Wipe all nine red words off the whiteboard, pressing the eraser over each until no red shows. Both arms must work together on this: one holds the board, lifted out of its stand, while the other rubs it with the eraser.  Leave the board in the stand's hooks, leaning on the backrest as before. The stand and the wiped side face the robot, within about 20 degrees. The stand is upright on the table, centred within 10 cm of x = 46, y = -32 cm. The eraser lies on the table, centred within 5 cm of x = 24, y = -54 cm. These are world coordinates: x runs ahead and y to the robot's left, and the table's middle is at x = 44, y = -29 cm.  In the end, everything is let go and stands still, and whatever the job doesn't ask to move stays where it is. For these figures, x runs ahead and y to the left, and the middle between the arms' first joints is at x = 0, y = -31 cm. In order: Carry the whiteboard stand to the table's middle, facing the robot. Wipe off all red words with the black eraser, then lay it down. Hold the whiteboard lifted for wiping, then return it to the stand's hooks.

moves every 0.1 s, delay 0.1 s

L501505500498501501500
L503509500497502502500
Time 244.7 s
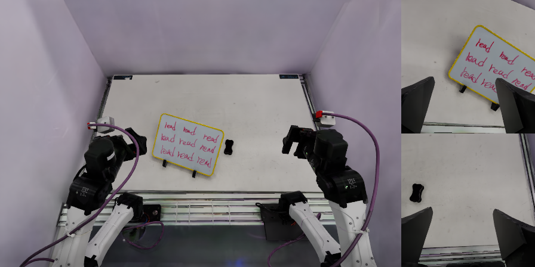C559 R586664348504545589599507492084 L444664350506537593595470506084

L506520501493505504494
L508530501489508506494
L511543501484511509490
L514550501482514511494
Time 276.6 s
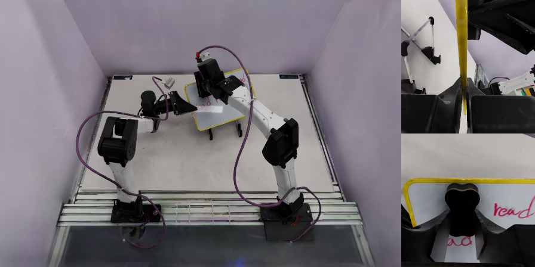C559 R507677421472558576594501533030 L499686402596498528513414450005

R568505521498498497500 L500500497
R567503523 L500500496
R565502524 L500500496
R563501523501497499500 L500500496
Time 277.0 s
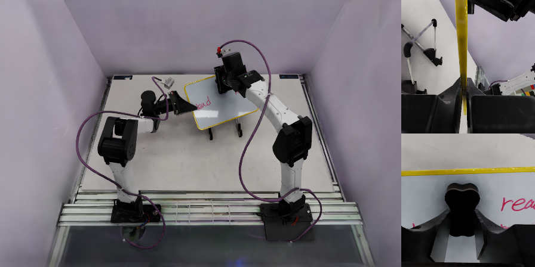C559 R528678428475561575595500532030 L499687403596498529513414451005

R563501523501497499500 L500500496
R554488510501497499500 L500500496
R544475496500497499500 L500500496
R540471478500496499500 L500500497
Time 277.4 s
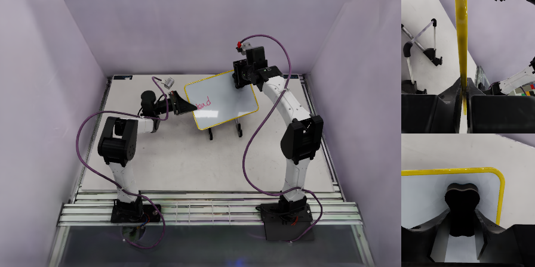C559 R547678435476561575595500530030 L499686403596498529513414451005

R543469465501496500500
R553476458501496500500 L500502501
R561488454501497501500 L500504504497497501496
R558497462 L499504506497496501496
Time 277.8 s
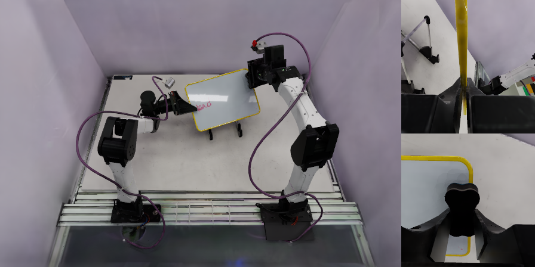C559 R564670424476560576595499531030 L499685401597497524510416447005

R548505469500496501500 L499504505496497501496
R524502484501495501500 L499504505496497500496
R506500492501494501500 L500503504497497500496
R496496497502494501500 L500501504498497500496
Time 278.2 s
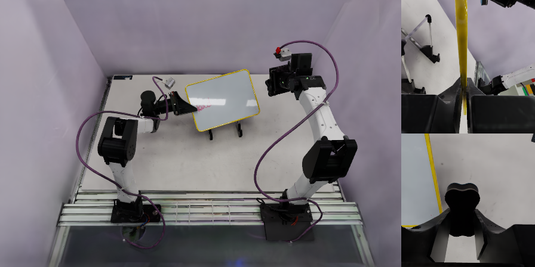C559 R578672417478562575596500529030 L499686401597498525511415448005

R496496498502495501500 L500501502
R497496498502496501500
R497496498502497502500
R498497499501498501500
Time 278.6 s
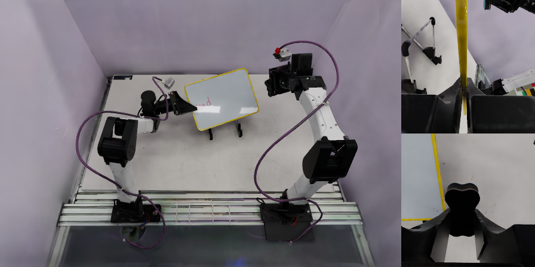C559 R577672417475562575595500532030 L499686402596498528513414450005

R500496499
R501496500
R502497500 L500501498
R501497500 L500501499
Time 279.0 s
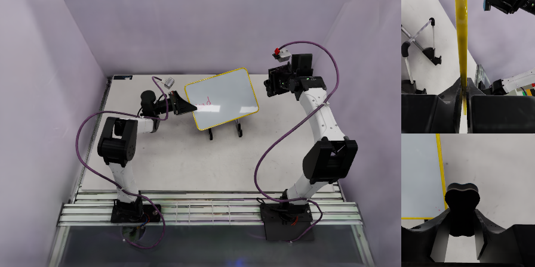C559 R576672416473561574594500534030 L499686402596498528513415450005

R501497500 L500501499
R500498500 L500501499
L500501499
hold
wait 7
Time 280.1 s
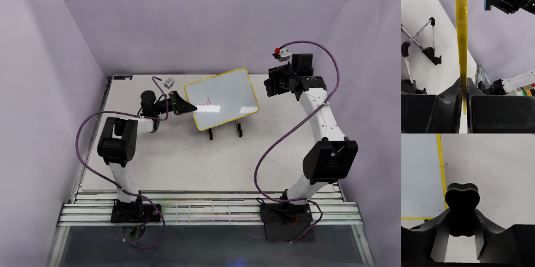C559 R576671416473561575594500534030 L499686402596498528513414450005

hold
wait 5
R486503498
R472505496
R451509493
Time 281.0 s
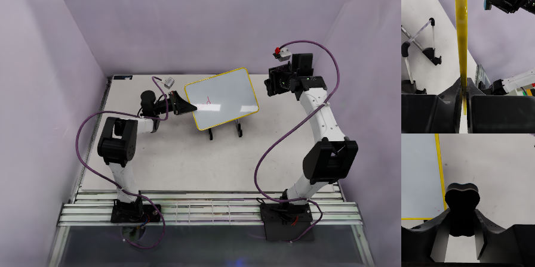C559 R576671416474561575594499533030 L499686402596498528513415449005

R434512490
R428517489
R429519491499503502500
R433519494500505502500
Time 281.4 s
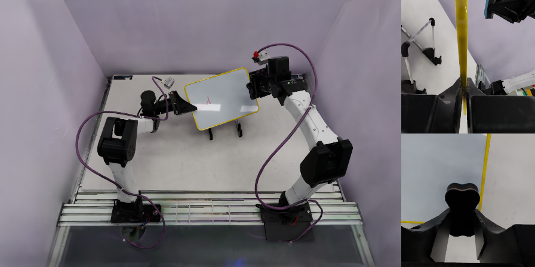C559 R554672412470561573592499538030 L499686402596498528513415449005

R434521496500506502500
R433526498499506501500
R432531499497506500500
R442530504498506500500
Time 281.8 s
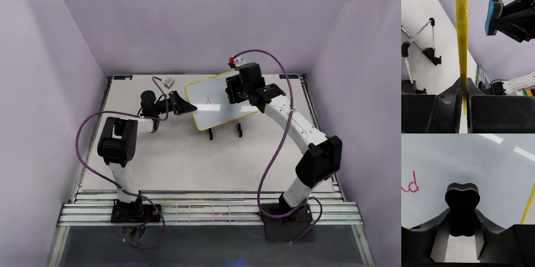C559 R532674408469560574592499539030 L499686402596498528513415449005

R453525508500506501500
R467525511501506501500
R474525513501506501500
R472522508501505501500
